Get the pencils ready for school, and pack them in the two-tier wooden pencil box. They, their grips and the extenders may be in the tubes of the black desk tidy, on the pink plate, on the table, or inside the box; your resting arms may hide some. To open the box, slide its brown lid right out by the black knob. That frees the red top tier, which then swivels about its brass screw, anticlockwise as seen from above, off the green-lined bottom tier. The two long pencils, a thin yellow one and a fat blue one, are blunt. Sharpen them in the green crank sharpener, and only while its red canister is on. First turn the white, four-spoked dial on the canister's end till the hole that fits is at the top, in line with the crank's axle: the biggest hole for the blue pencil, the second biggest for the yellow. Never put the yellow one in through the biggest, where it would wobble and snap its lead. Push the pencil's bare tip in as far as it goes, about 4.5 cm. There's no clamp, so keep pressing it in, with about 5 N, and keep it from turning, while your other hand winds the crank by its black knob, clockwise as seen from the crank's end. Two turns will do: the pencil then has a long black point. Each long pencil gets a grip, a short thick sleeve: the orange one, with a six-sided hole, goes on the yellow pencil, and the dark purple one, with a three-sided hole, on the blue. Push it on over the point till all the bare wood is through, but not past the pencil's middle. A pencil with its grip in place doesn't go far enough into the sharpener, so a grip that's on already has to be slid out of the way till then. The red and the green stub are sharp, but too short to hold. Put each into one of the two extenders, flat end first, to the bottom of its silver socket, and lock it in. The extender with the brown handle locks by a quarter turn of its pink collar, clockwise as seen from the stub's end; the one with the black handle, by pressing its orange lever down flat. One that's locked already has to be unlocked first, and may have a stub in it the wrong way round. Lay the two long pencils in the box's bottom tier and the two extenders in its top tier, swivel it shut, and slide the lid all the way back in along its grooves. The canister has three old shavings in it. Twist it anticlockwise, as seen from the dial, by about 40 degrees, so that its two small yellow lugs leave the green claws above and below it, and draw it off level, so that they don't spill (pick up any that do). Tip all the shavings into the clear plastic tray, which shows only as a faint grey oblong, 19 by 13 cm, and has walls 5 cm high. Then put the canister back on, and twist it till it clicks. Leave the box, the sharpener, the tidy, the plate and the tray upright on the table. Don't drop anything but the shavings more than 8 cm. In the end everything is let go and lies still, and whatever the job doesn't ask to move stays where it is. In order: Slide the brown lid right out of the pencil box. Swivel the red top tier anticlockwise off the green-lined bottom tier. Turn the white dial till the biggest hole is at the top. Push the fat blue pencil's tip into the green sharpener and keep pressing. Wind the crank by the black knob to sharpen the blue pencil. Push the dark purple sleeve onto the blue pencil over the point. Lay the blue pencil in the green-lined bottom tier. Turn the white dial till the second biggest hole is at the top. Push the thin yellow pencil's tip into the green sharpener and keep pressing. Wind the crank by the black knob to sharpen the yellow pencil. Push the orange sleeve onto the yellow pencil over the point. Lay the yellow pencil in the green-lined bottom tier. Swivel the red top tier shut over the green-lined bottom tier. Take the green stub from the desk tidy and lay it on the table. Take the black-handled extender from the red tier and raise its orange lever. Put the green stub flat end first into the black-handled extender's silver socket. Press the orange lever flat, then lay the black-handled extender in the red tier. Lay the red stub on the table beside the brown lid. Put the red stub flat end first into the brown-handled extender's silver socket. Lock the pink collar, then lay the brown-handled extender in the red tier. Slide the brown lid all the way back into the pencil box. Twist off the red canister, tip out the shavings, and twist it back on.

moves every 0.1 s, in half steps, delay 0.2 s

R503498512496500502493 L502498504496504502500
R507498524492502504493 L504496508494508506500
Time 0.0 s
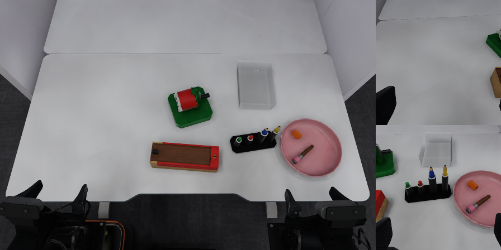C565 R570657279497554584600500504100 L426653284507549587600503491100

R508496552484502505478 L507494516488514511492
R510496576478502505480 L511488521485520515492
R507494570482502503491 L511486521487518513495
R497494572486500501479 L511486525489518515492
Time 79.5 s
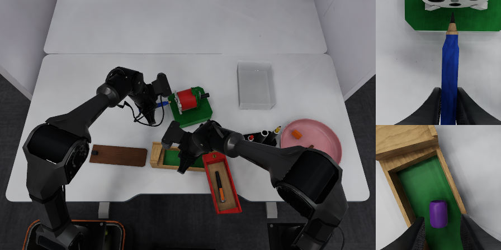C565 R497703317476596512543500590034 L469697357513598518531514406013

R500514492
R502510496
R502504498
hold
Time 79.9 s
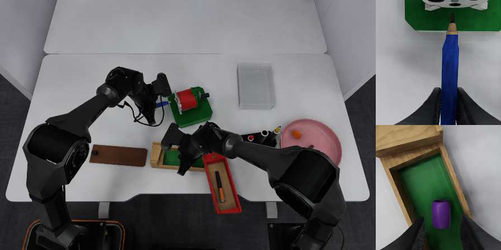C565 R497705316476597511542500591034 L469697357513598518531514406013

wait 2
R500506500
R500512502500502502500
R502524502
R504532504
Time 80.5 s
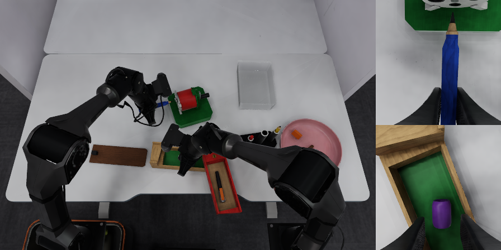C565 R497706316476597511542500591034 L469697357513598518531514406013

R502524504
R500522502500504504500
R500520502500504504500
R500522502
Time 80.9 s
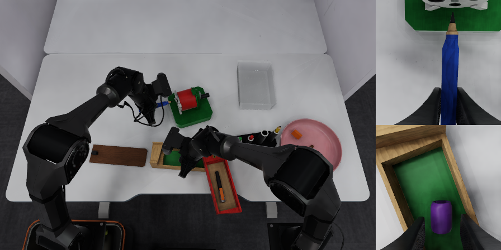C565 R497710316476596512540499592034 L468697357513598518531514406013

R500520502
R500518504
R500518504
R500512502
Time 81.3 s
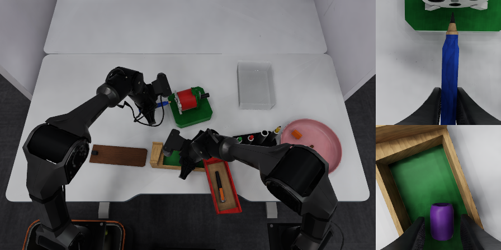C565 R497713316475596512540499592034 L468697357513598518531514406013

R502510502498506502500
R504512500496506500500
R504510500496504500500
R504508498
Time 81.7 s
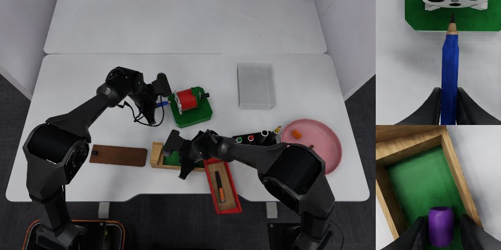C565 R497715317475596513540498592034 L468697357513598518531514406013

R504508498496504500494
R504506498496504500494
R504504498496504500488
R502502500498504500488
